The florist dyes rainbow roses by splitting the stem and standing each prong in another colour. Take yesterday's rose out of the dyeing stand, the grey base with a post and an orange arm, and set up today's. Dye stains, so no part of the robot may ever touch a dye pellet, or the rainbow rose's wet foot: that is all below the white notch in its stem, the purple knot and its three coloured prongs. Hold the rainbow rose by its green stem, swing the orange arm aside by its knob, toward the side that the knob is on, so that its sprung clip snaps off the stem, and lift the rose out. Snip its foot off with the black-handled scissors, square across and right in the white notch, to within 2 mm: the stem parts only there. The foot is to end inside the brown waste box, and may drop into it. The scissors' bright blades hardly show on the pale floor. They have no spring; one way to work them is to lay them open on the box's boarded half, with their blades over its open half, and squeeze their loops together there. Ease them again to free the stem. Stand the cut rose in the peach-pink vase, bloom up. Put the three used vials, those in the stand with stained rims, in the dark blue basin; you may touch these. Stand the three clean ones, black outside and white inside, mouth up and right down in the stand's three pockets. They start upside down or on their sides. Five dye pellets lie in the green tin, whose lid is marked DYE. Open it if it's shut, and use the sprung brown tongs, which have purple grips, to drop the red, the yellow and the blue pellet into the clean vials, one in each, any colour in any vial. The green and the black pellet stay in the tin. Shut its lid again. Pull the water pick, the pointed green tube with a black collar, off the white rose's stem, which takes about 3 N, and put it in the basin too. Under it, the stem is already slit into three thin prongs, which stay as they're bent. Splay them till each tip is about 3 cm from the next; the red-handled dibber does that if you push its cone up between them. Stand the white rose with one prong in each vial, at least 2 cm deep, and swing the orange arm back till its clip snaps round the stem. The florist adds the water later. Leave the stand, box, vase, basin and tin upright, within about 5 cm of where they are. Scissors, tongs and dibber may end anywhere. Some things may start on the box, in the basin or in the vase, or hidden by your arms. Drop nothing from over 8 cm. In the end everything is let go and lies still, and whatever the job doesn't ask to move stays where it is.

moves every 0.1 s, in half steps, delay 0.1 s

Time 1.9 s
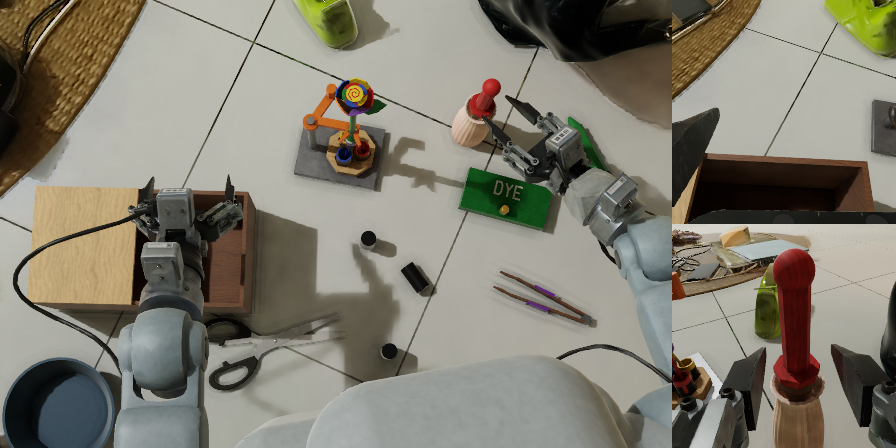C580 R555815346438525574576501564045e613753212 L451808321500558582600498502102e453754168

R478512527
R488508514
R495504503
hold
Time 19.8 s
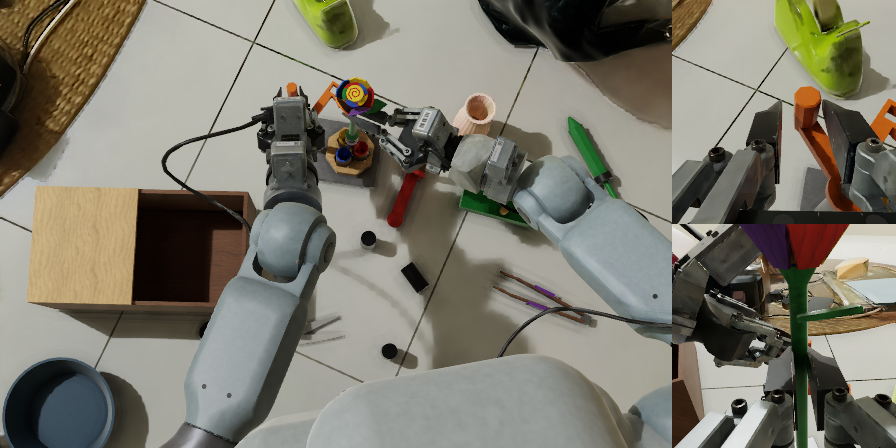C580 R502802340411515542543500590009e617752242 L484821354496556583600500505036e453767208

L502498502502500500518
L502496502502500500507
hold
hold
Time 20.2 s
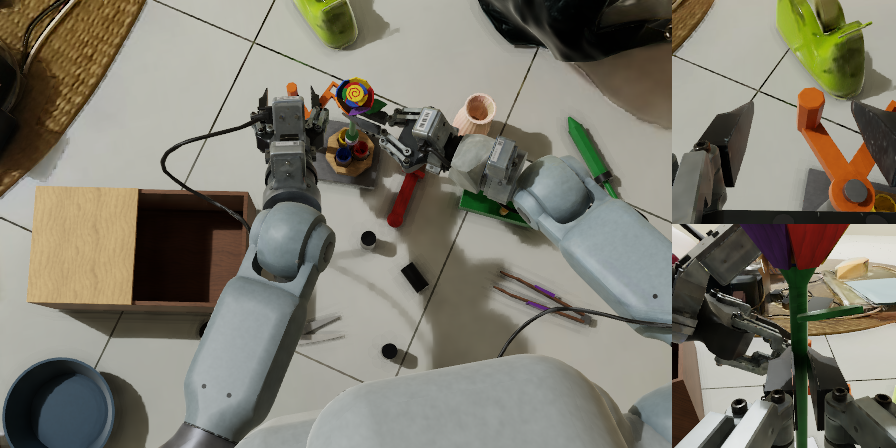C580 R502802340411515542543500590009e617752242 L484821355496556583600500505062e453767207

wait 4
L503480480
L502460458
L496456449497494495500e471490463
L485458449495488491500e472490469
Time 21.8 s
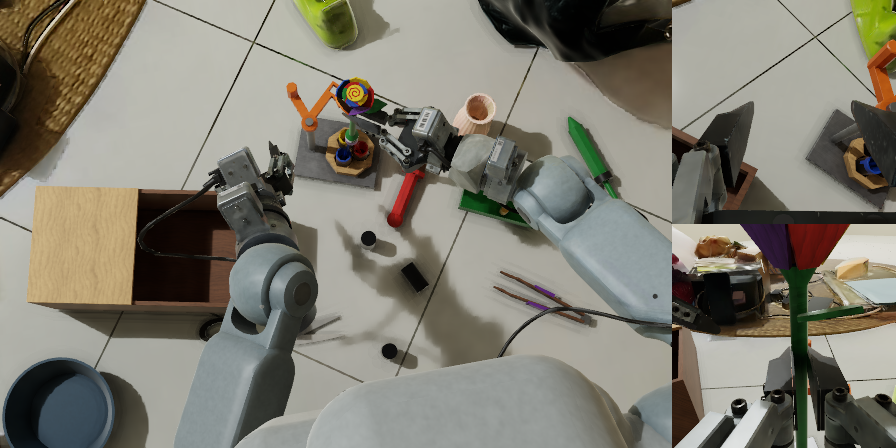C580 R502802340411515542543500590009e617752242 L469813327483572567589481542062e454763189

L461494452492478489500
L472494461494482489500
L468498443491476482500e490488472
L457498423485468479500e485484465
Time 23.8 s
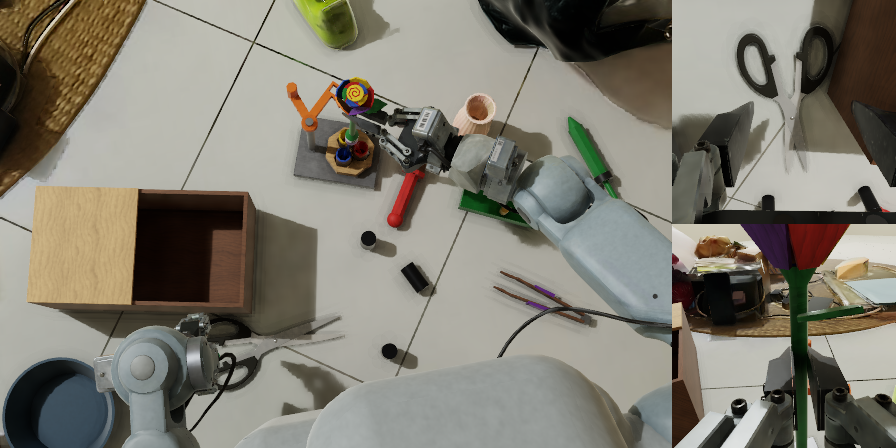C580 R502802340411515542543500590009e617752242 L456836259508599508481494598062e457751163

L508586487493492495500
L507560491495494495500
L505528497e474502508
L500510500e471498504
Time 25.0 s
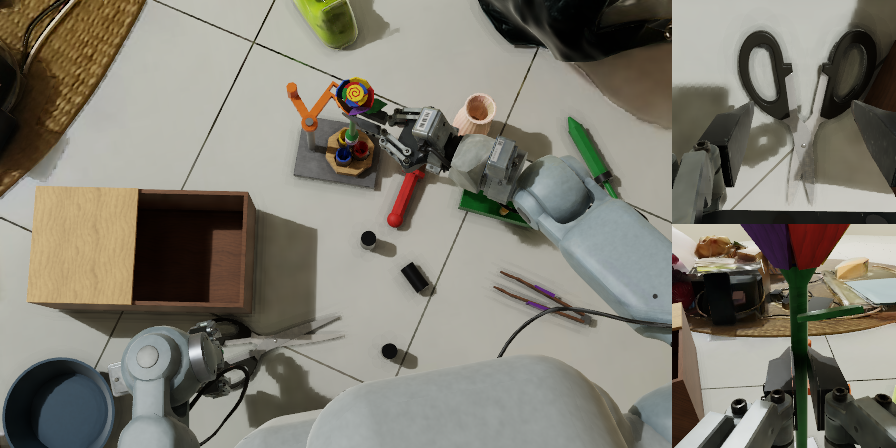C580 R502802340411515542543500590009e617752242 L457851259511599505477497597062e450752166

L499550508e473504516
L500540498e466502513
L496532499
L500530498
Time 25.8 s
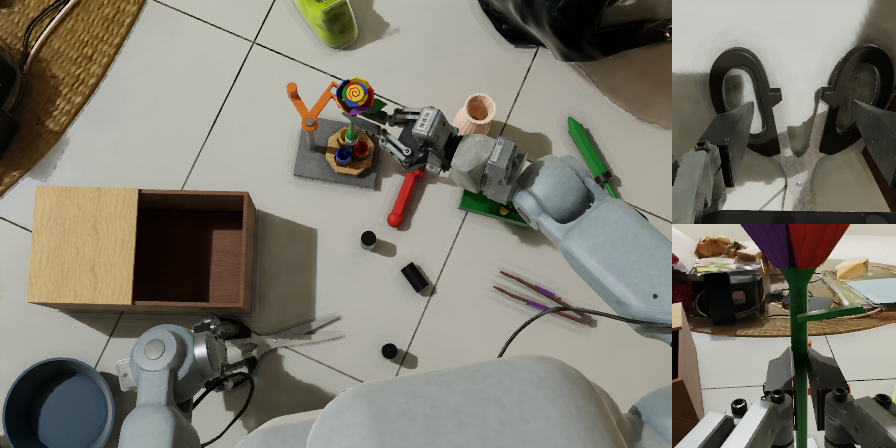C580 R502802340411515542543500590009e617752242 L456862260511599506478496597062e447753170

hold
hold
hold
L500500500500500500460
L500500500500500500460
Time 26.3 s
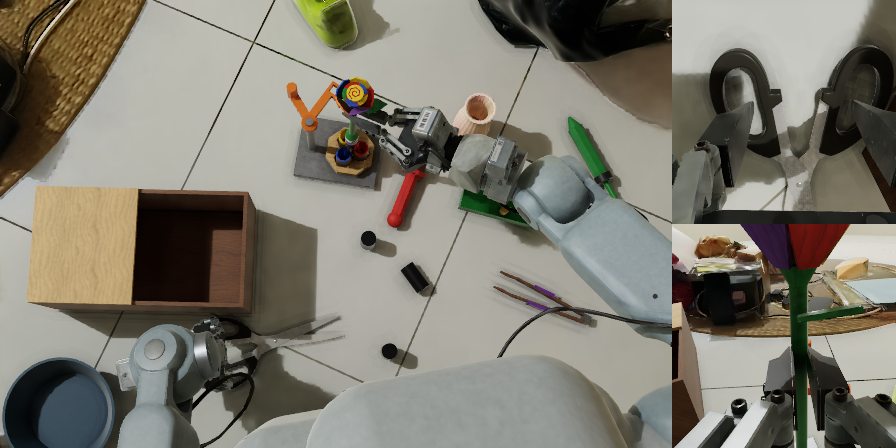C580 R502802340411515542543500590009e617752242 L456862260511599506478496597057e446753170

L500500500500500500460
L500500500500500500467
L500500500500500500472
L500500500500500500472
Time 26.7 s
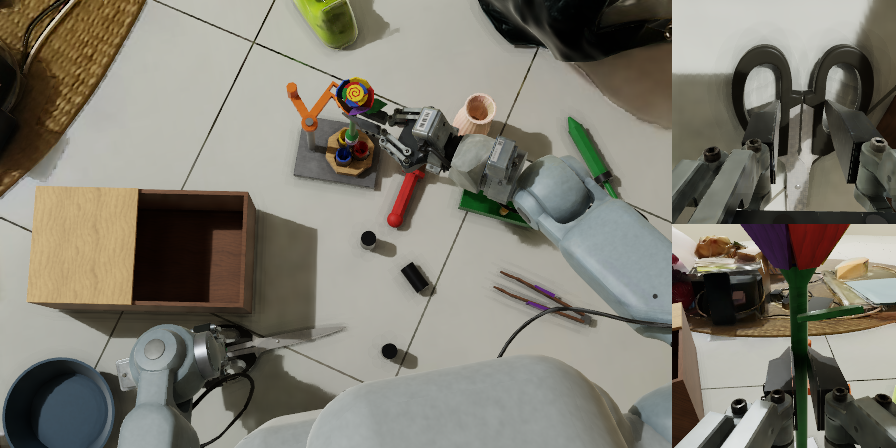C580 R502802340411515542543500590009e617752242 L456862260511599506478496597029e446753169

L500500500500500500472
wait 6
L501476496
L501452494
L501424494
L501408492
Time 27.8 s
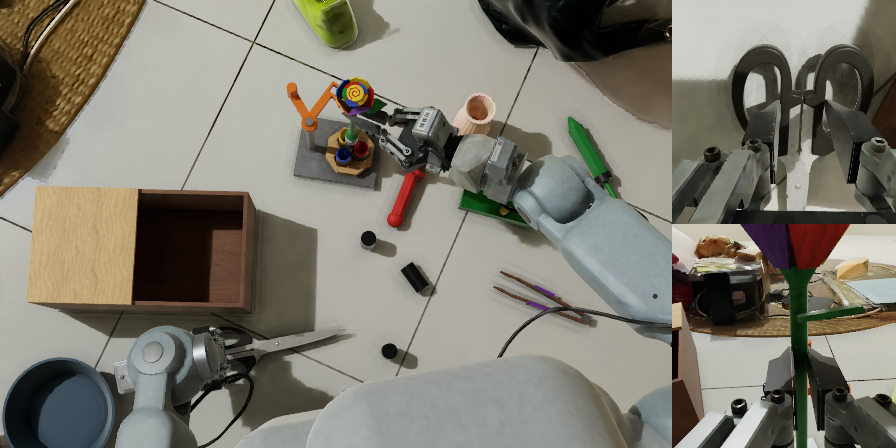C580 R502802340411515542543500590009e617752242 L457856258511599506478497597029e444751167

L497392491e464468472
L493384493e453464475
L464392499
L443406501502502500490
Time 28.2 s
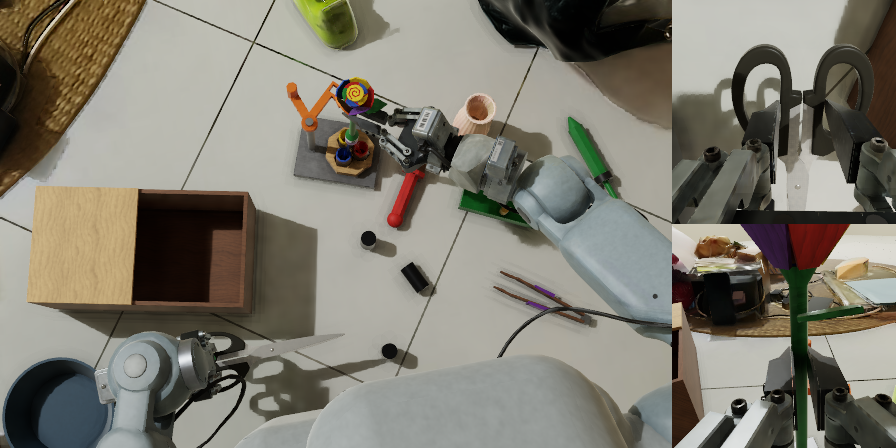C580 R502802340411515542543500590009e617752242 L455835256511599505477497597029e437745162

L412422509500502502490e416460507
L401430515500502502490e402456517
L387444539499502504490
L392456560498504502490
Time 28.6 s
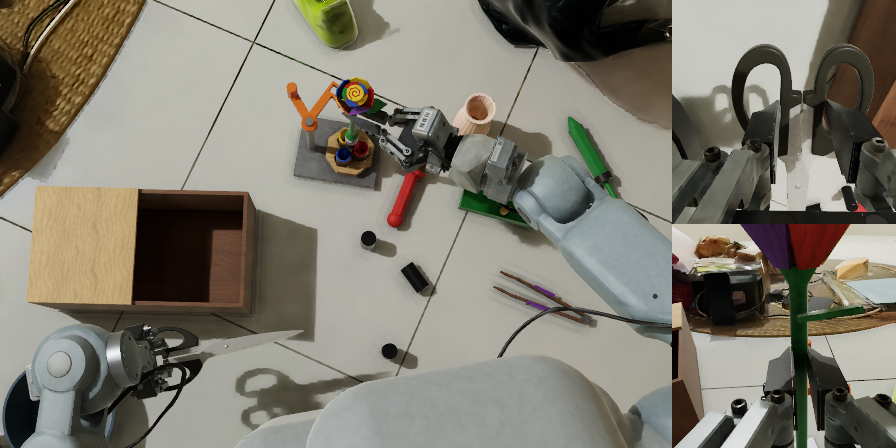C580 R502802340411515542543500590009e617752242 L439820258512599504479498598029e422737165

L392474585e412490588
L398486598e408482597
L404496599497500504490
L412500602
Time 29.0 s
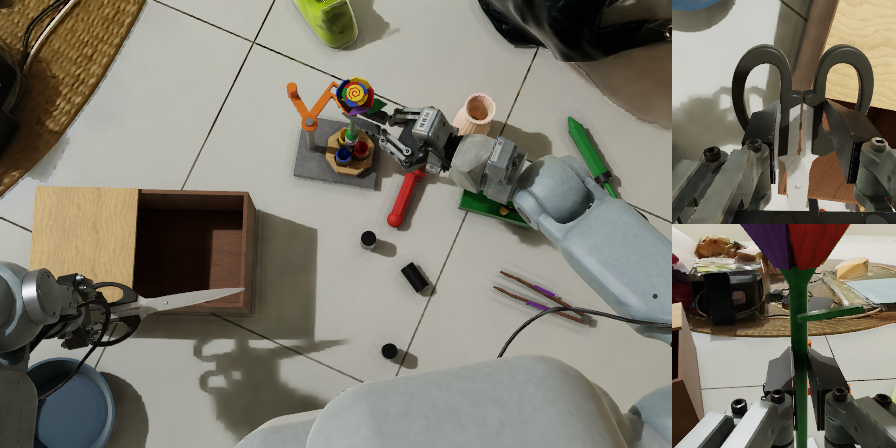C580 R502802340411515542543500590009e617752242 L417814277511599503481499598029e405735183

L421502595e452490600
L428504586498500500490e456480590
L447520557
L468534536
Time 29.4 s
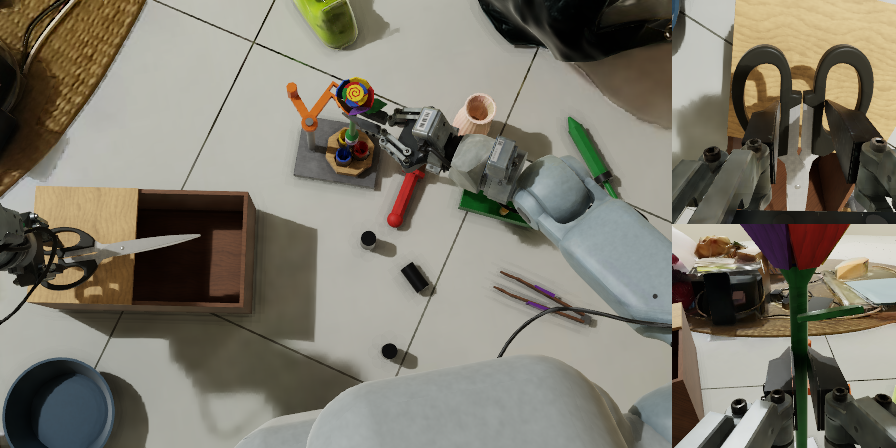C580 R502802340411515542543500590009e617752242 L404815293511599502482500598029e398734199

L488544512e491492521
L495542503e486486510
L495526495
L501510496
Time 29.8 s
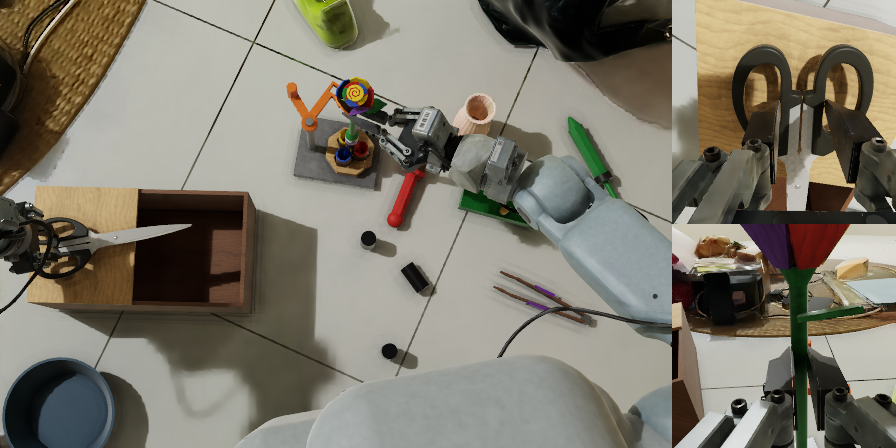C580 R502802340411515542543500590009e617752242 L401823296511599502481500598029e396734204

L502500502
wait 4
L502506502
L502516502
L502522500
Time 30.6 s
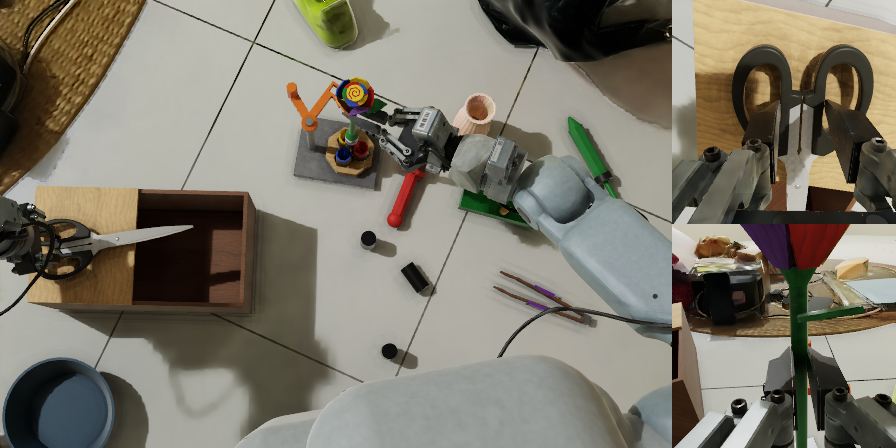C580 R502802340411515542543500590009e617752242 L402825296512599502481500598029e397734205

L500522500e495494507
L500512500e491490505
L496506497
L496504497
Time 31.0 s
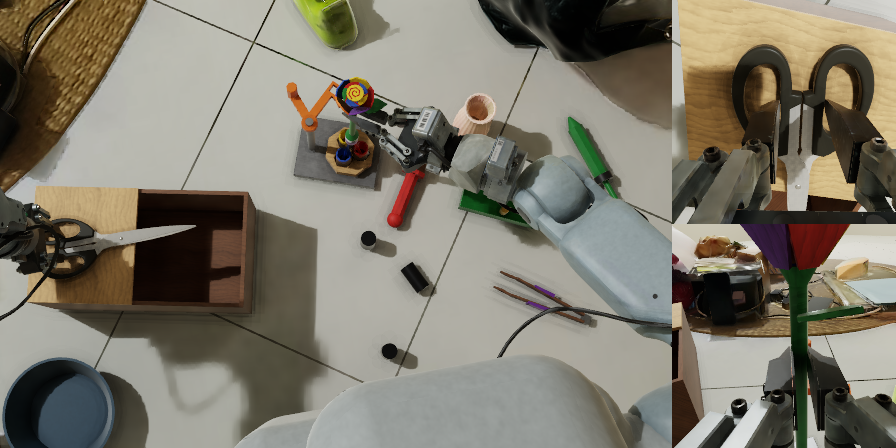C580 R502802340411515542543500590009e617752242 L402827297512599502482500598029e396734205

L498504498
L499504496
L499504496
L499504496
L499504496
R498480500 L499504496500500500539
R498462500 L499504496500500500539
R498450500 L499504496499500492533
R498450498 L498502498502500484514
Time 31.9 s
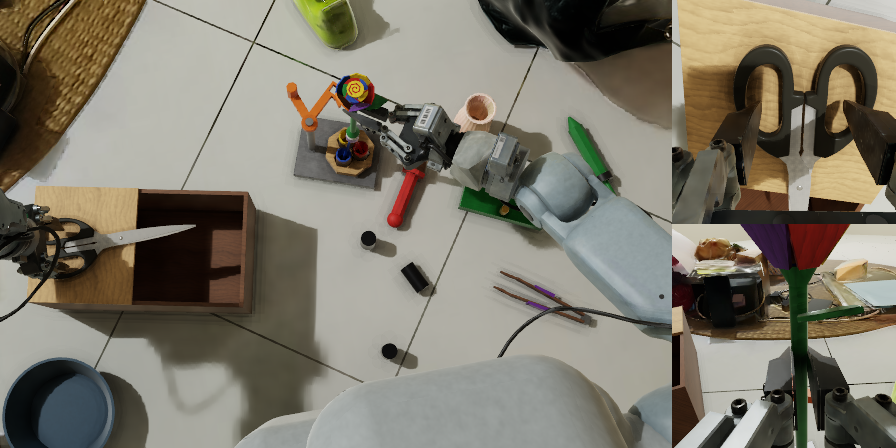C580 R502798340411516542543500590009e619751242 L403827296513599502482500598058e396734205

R498446498 L492502499504498476500
R496442497 L494504497505498468500
R495442495 L491506495505498470500
R495448491 L491506495502498474500e523528512
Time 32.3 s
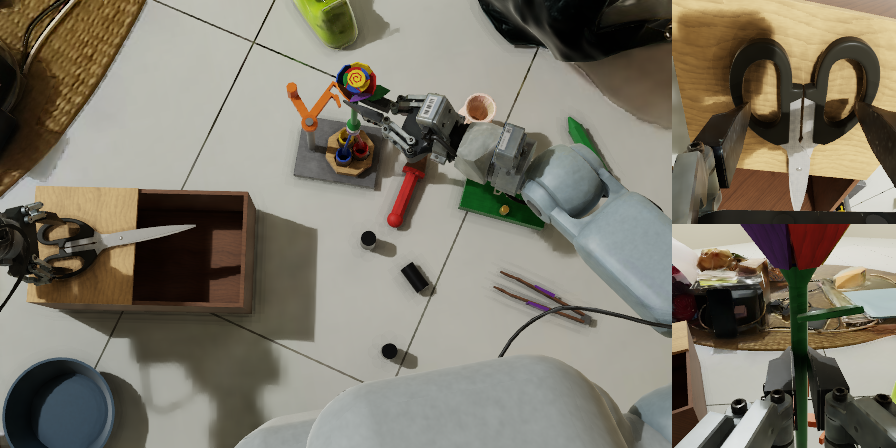C580 R502788340411516543543500590009e623748241 L404827297532595506483500599066e397735205

R486434472500496500492 L492504497501498480500e526532514
R479418454 L494504501502496486500
R462412444502494500492 L494500499501498494500
R451420436500492502492
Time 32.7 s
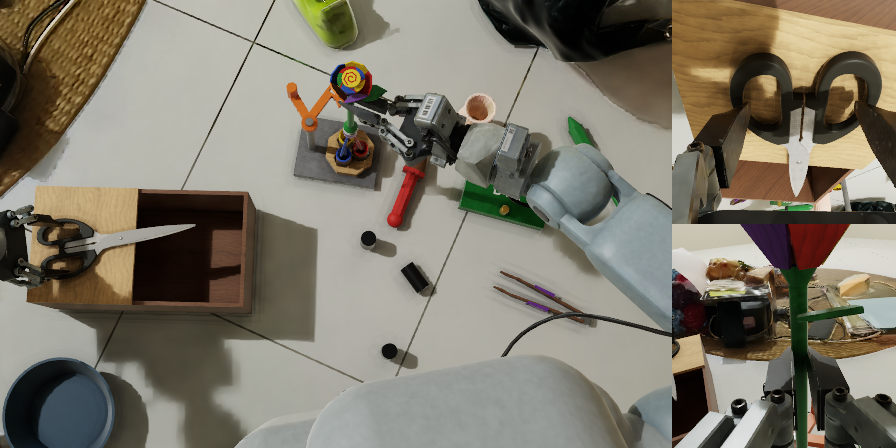C580 R498773333410517541541500591009e627745239 L403828296544590507482500598066e400739207

R423438432500492502492e480520485 Le514514502
R398454426500494500492e455540487 Le516518502
R379468429500494502492
R376480435502494502492
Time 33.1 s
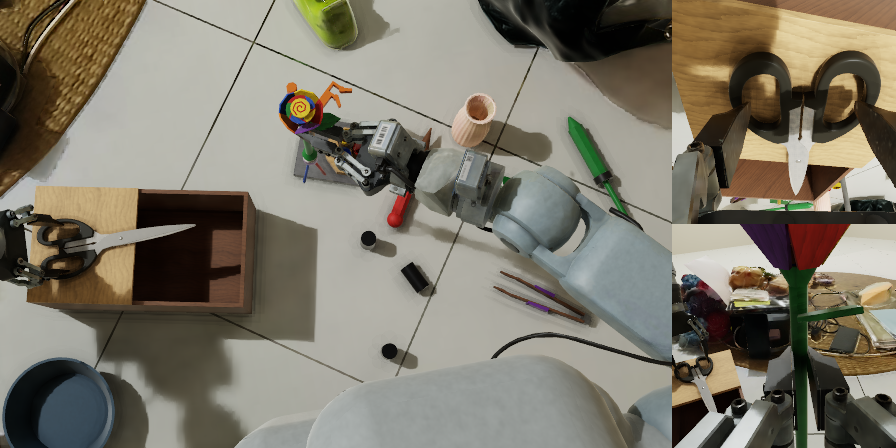C580 R480764320409518537538500593009e621750238 L403828297544589508482500598066e402741208

R378490441 L499502496
R380494441498494502492 L499504496
R400504452
R424514466e438528495
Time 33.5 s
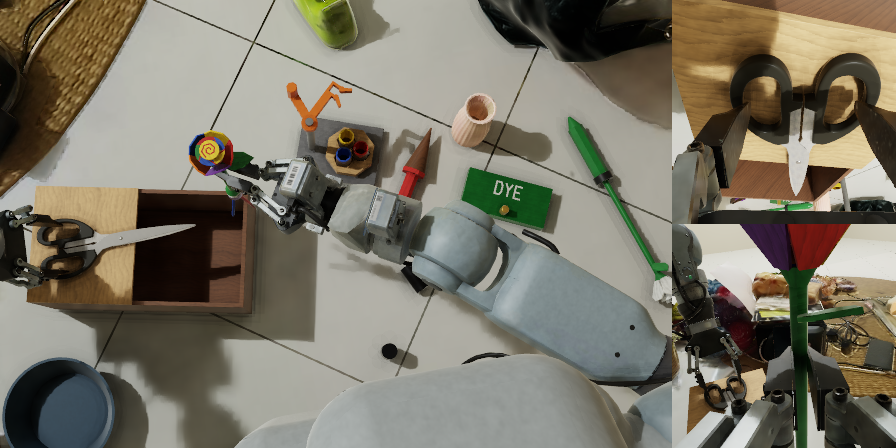C580 R457763309408516535535500594009e607758238 L403828296544589508482500598066e402741208

R455546479
R474568486
R493592495
R497598495 Le508508501
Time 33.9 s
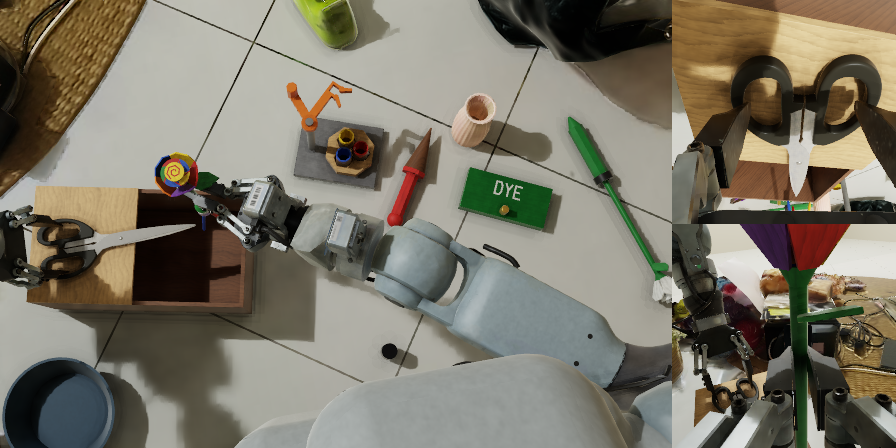C580 R450771307408516535535500594009e600762237 L403828296544589507482501598066e402741208

R501602496 Le508508501
R501600496
R501580496
R501562496
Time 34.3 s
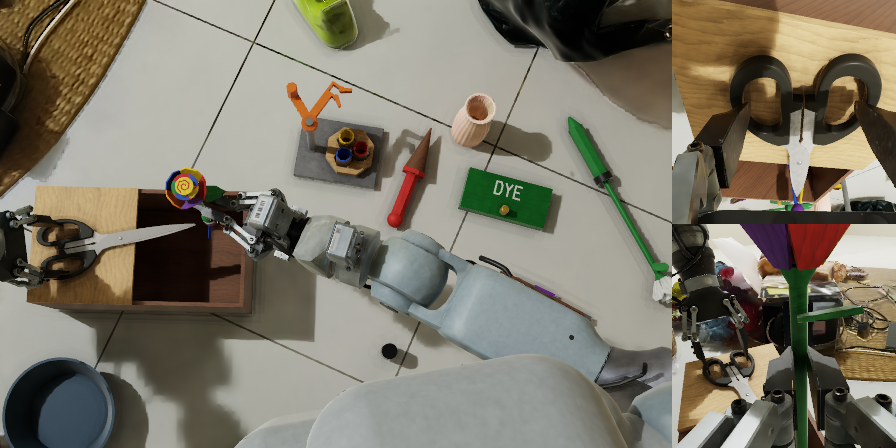C580 R451791307408517535535500594009e598762236 L403828296544589507482501598066e403742208

R498530498
R498512498
hold
R496498497
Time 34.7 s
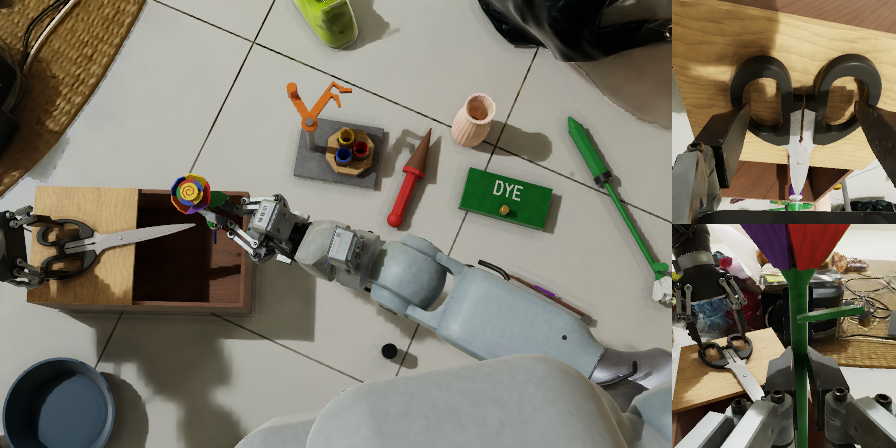C580 R451795307408517535535500594009e597763236 L403828296544589507482501598066e403742208

hold
hold
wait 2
L502502500500500500520
L504506501500500500520
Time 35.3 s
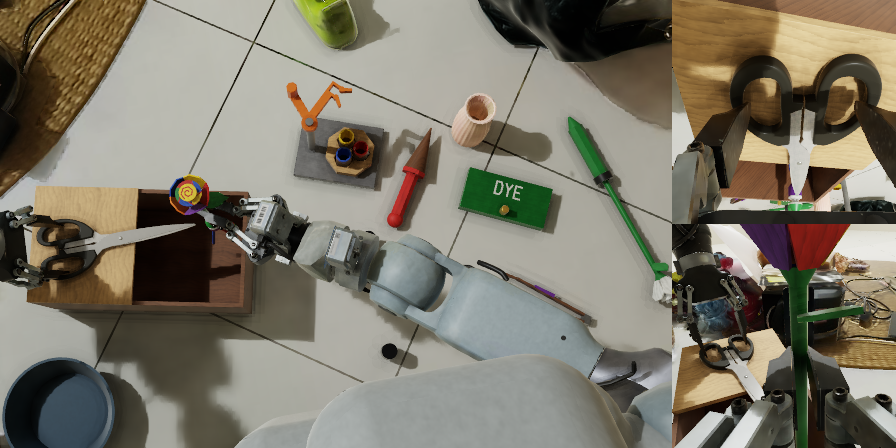C580 R450795306408517534535500594009e596763236 L403828296544589507482501598069e403742208

L504506501500500500514
L502504500
hold
hold
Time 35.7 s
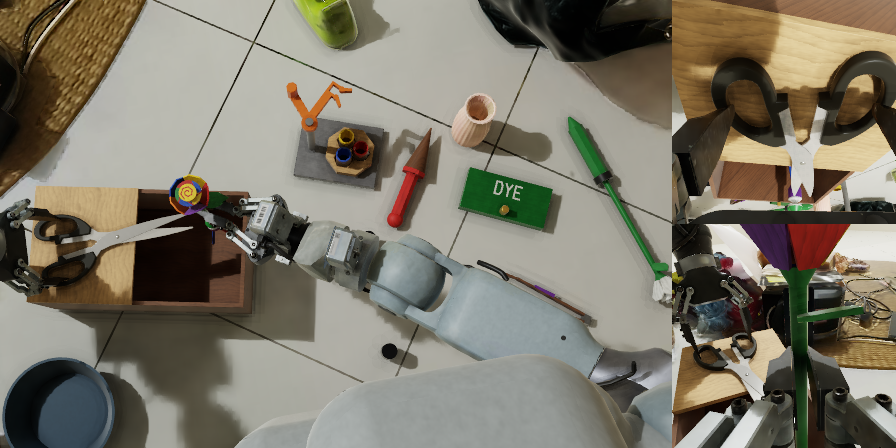C580 R450795306408517534535500594009e596763236 L403829296544589507482501598086e403742208

hold
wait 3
L504504501500500500516
L506508501500500500516
L506506501500500500511
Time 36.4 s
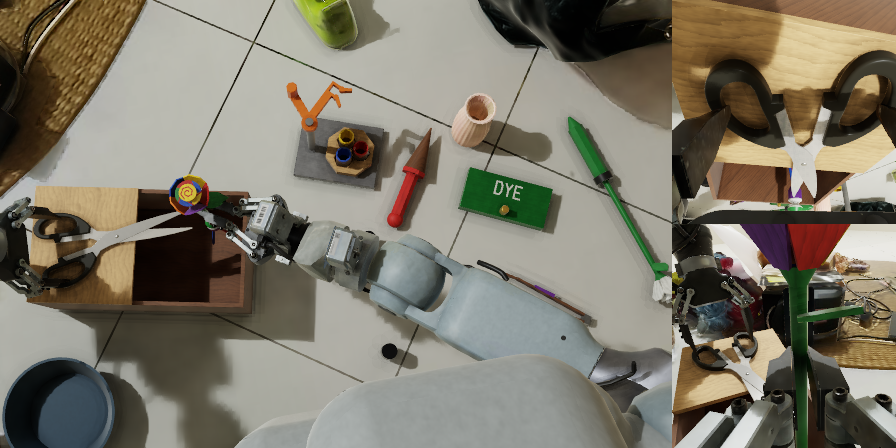C580 R450795306408517534535500594009e596763236 L403829296544589507482501598094e403742208

hold
hold
hold
R487500506
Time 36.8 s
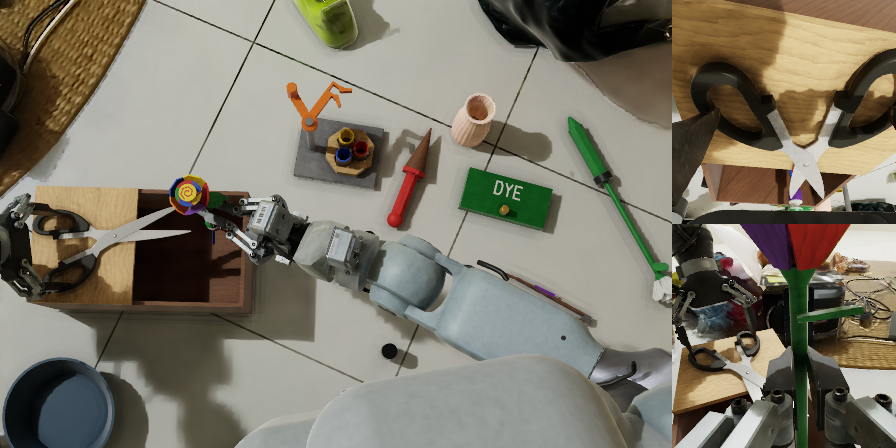C580 R450795306408517534535500594009e596763236 L404830296544589507482501598101e404743208

R472500510
R464500511
R466504509
R467504503e478504523
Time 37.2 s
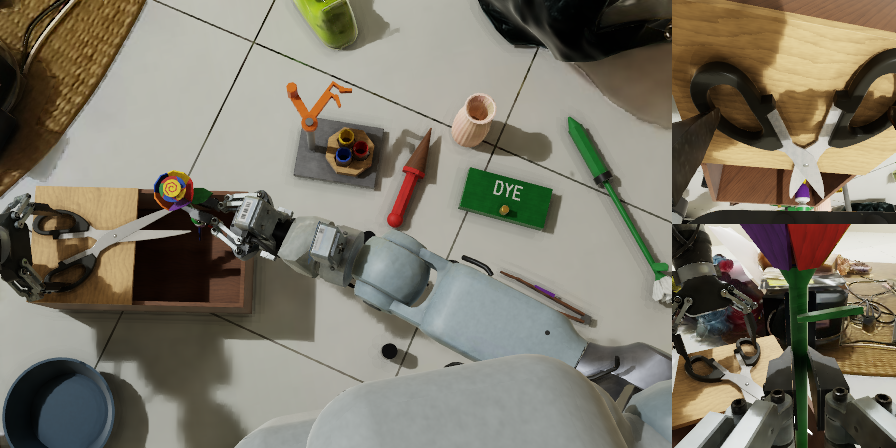C580 R444795308408517534535500594009e591764239 L404830296544589507482501598101e404743208

R466504497e482502524
R465502491
R465502491
R467504491
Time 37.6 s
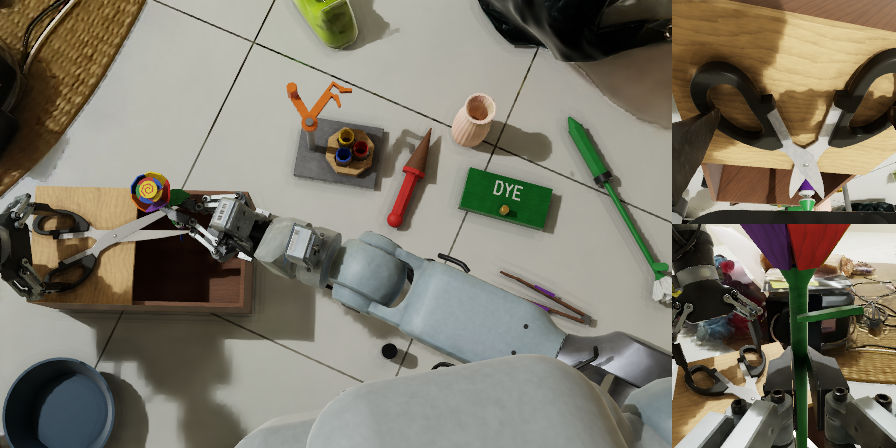C580 R437795307408517534535500594009e587765242 L404830296544589507482501598101e404743208

R467504493
R469504491e482500524
R471502493e485498530
R483502495
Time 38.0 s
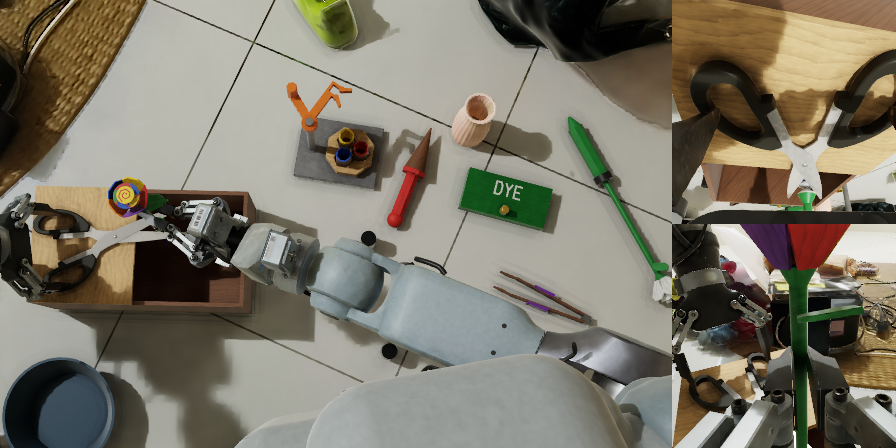C580 R431795305408517535535500594009e582766243 L404830296544589507482501598101e404743208

R494502497
hold
hold
hold
L494490499500500500460
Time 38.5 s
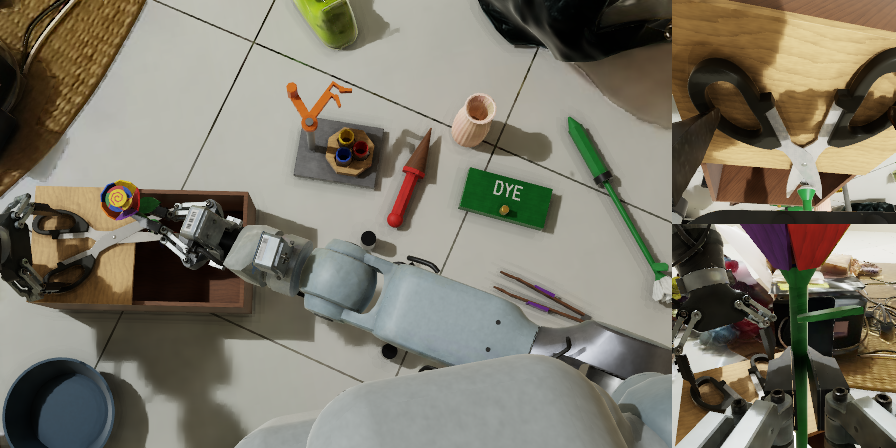C580 R429795305408517534535500594009e581766245 L404830296544589507482501598101e403742208

L488480496500500500460
L488484498500500500460
L494494501500500500460
L500498500500500500460
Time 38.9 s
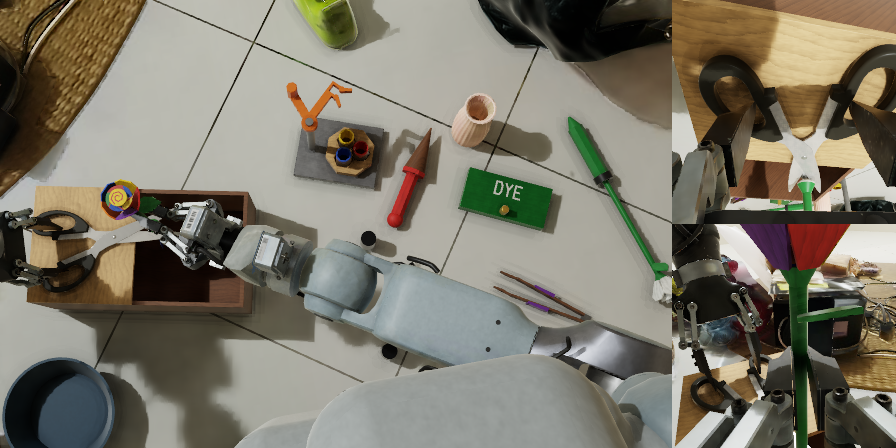C580 R429795305408517534535500594009e581766245 L403827296544589507482501598055e403742208

L500500498500500500460
L500500500500500500460
L500500500500500500460
hold
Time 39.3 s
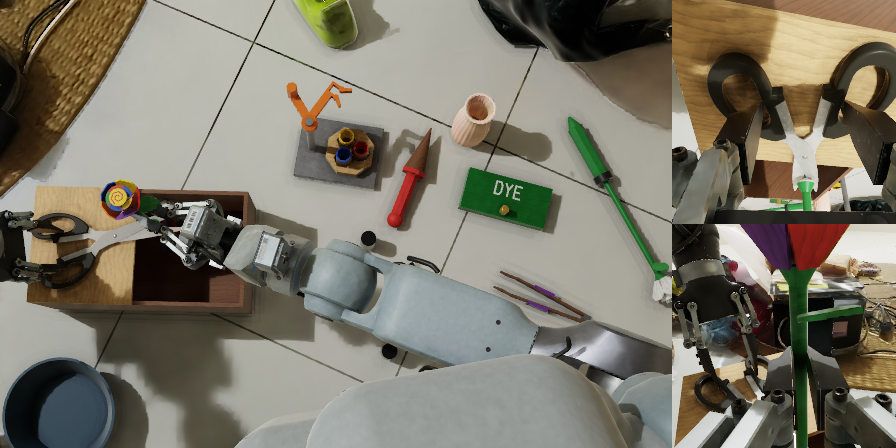C580 R429795305408517535535500594009e581766245 L403827296544589508482500598050e403742208

hold
hold
L502506500500500500537
L504512499500500500537
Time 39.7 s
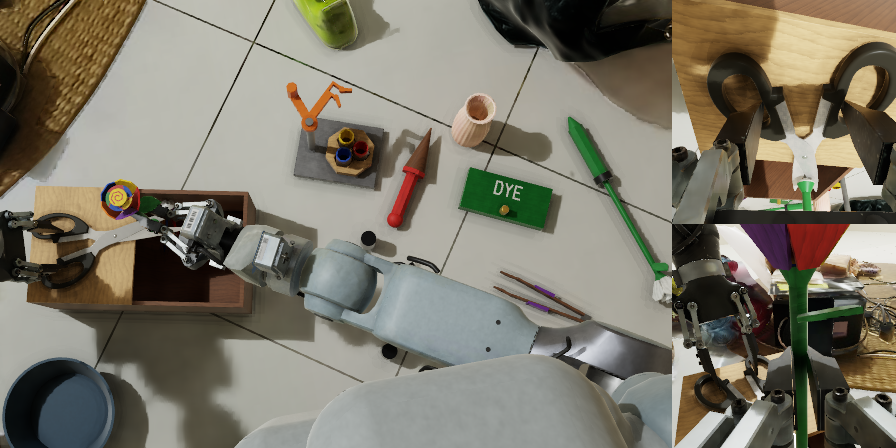C580 R429795305408517535535500594009e581766245 L403827296544589508482500598052e403742208

L502510498500500500532
Re504498515 L498504498500500500513
Re504498515
R500496502
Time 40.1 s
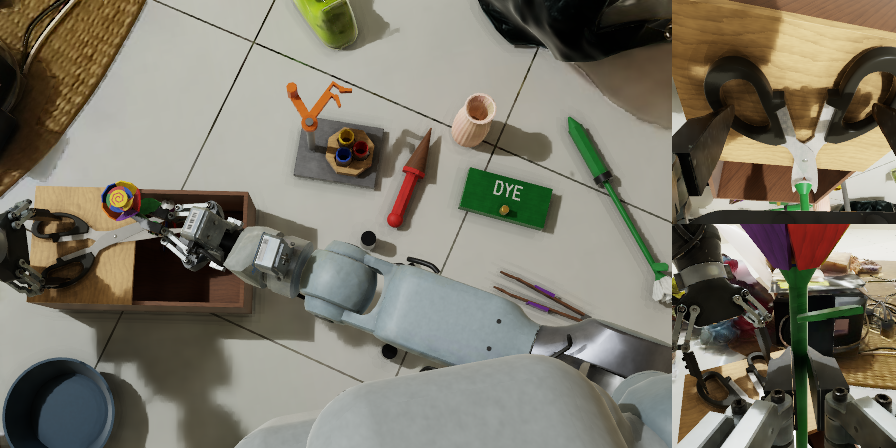C580 R429796305408517534535501594009e582765246 L403829296544589508482500598086e403742208

R517496507
R537496512
R549496513
R549492511
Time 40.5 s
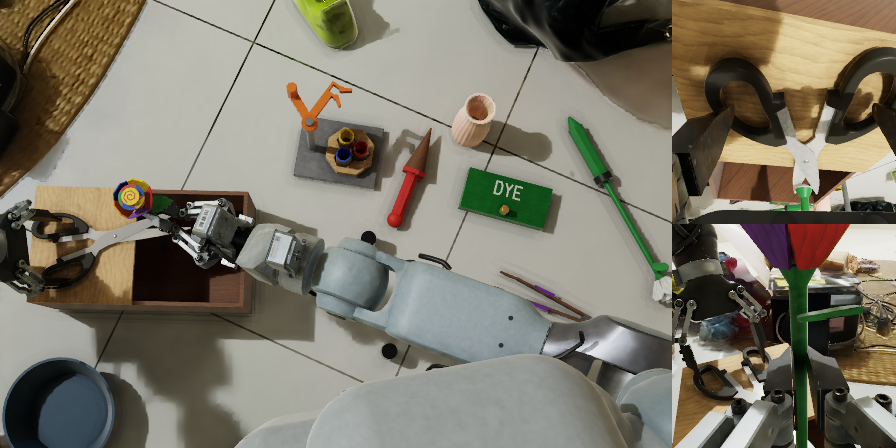C580 R434796306408518534535500594009e586764247 L403829296544589508482500598086e403742208

R541492510
R535492509e535488511
R519492507e521492511
R504492503
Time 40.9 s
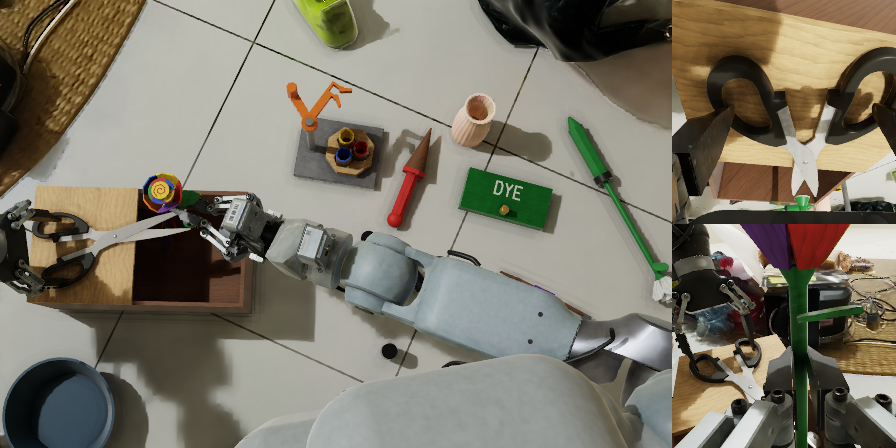C580 R442796307408518534535501594009e593763247 L403829296544589508482500598086e403742208

R496490501
R498492502
R498494502
R498494502
R498494502
R498494502
R498494502
R498494502
R498496502
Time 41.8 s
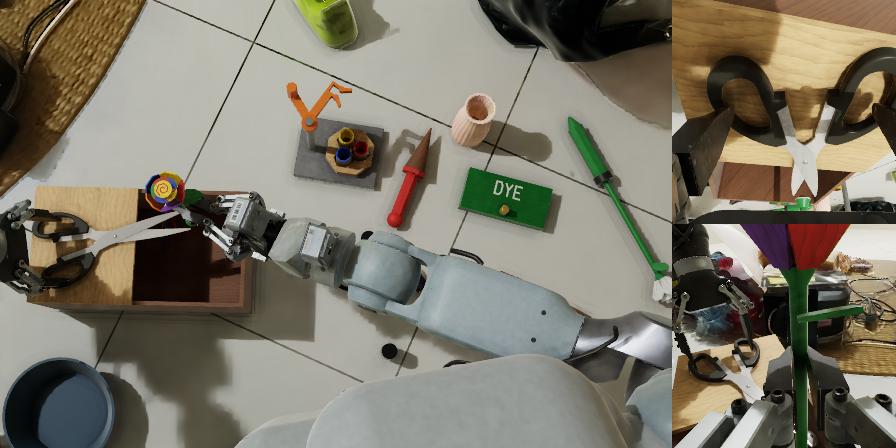C580 R443796307408517534535501594009e594762248 L403829296544589508482500598086e403742208

hold
hold
hold
hold
R506474501502498500492 L500500500500500500488
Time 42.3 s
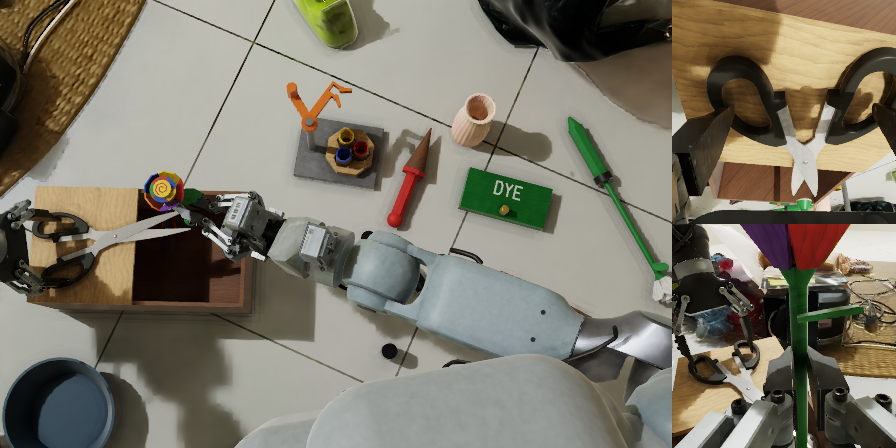C580 R443795308408517534535500594009e595762248 L403829296544589508482500598086e403742207

R514450502 L500500500500500500488
R530446513 L500474500498500510492
R544456519500502502492 L500448500495500517500
R574480532500504500492 L513438506501508520500
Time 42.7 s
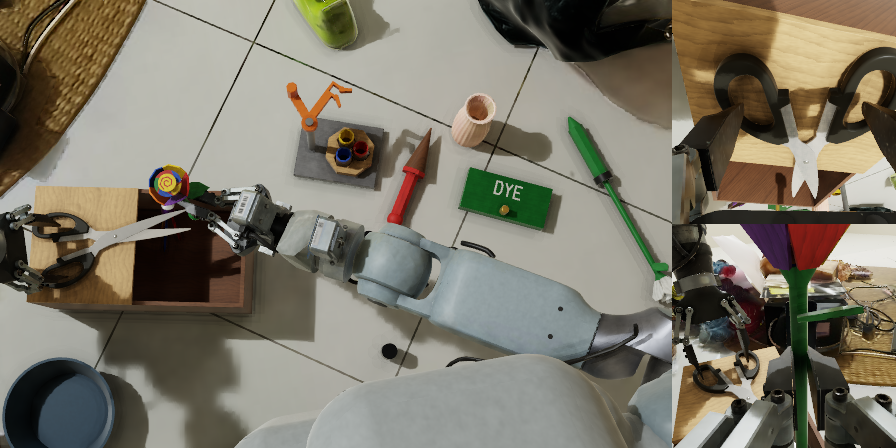C580 R448787310407517534535500594009e601759248 L402824296538592506481501598075e402741205

R596496537500506500492 L523448506507516519500
R616506546500506500492 L544470501516528517500
R620506547500506500492 L557486501520536513500e486472461
R626508552500508498492e568460476 L571494497523542512500e484468459
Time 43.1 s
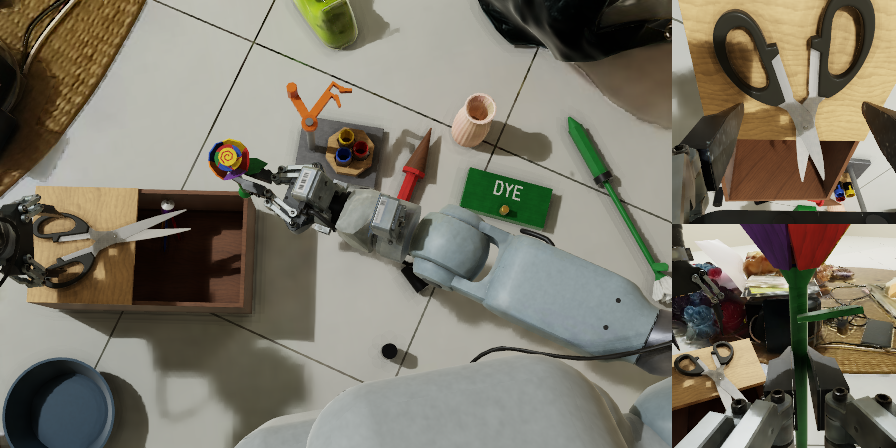C580 R467786317408516537537500593009e613754247 L407817297528596509495492600075e400737200

R624508549500506500492e560460475 L574494495524548514500
R624508549500506500492 L580496494524548514500
R627514554498508498492 L578494496526548514500
R626514552498508498492 L578494496526548514500
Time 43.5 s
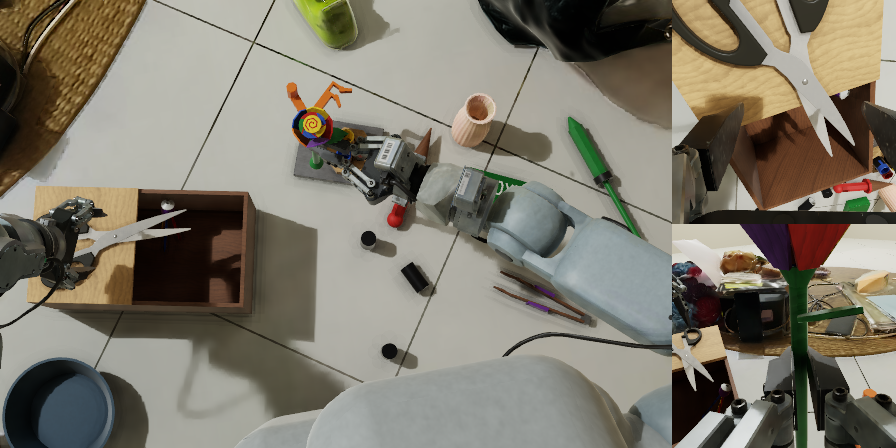C580 R492787327410515541541500591009e626745244 L420816298522596519529475592075e398732193

R628514552500508498492 L580494494524548514500e492478474
R628514552500506498492 L580492494524548514500e489474480
R630516552498506498492e530468488 L578494494524546514500
R629516554500508498492e524474488 L580494492524546512500
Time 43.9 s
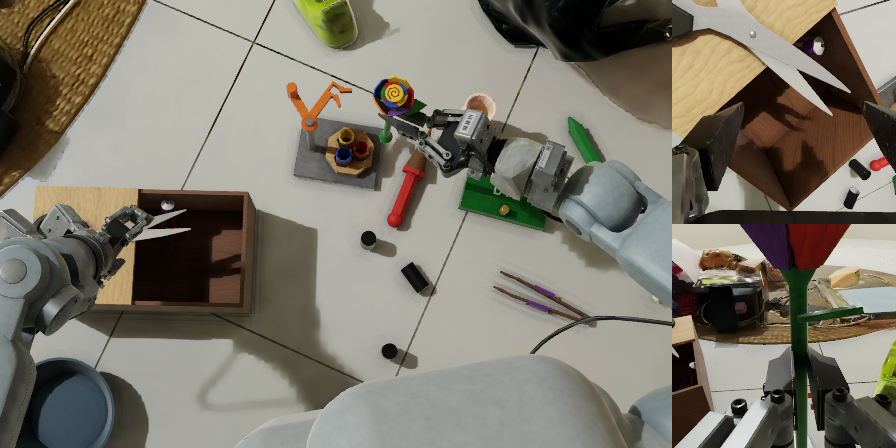C580 R516788337411515544544500590009e635736243 L434815299519593531561464571075e397728188

R631516554500510498492 L580494492524548512500
R620516549498508498492 L578494492524548512500e477468505
R607512543498506498492 L578496492523546512500e471464516
R578508532 L568498492520540513500
